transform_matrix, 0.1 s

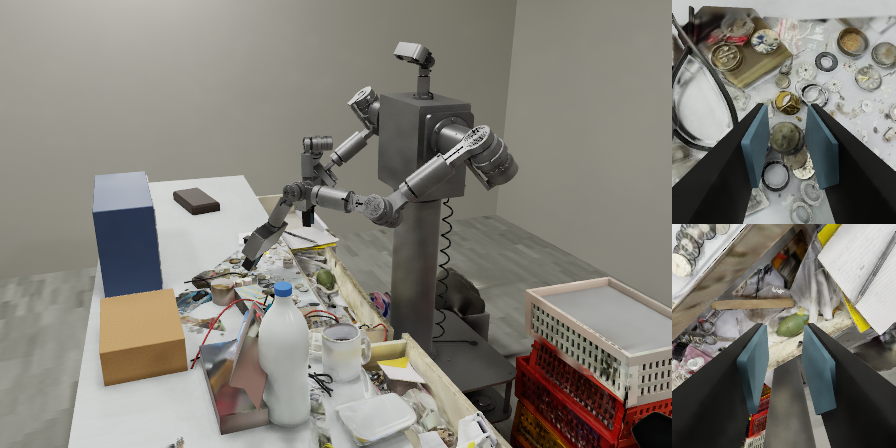R 312 -226 63, 0 0 -100, -62 -78 0, 25. L 580 33 49, 38 -35 -85, -67 -74 0, 28. Camera 905 1675 780, -32 -88 -34, -94 34 0
right matrix: 0.784 -0.620 -0.005 0.312 -0.620 -0.784 -0.001 -0.226 -0.003 0.004 -1.000 0.063; gripper: 0.025
left matrix: 0.633 -0.672 0.384 0.580 -0.573 -0.741 -0.350 0.033 0.520 0.001 -0.854 0.049; gripper: 0.028

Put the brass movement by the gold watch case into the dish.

right matrix: 0.788 -0.616 -0.004 0.311 -0.616 -0.788 0.003 -0.223 -0.005 0.001 -1.000 0.063; gripper: 0.024
left matrix: 0.661 -0.633 0.403 0.549 -0.540 -0.774 -0.331 0.062 0.522 0.001 -0.853 0.050; gripper: 0.023
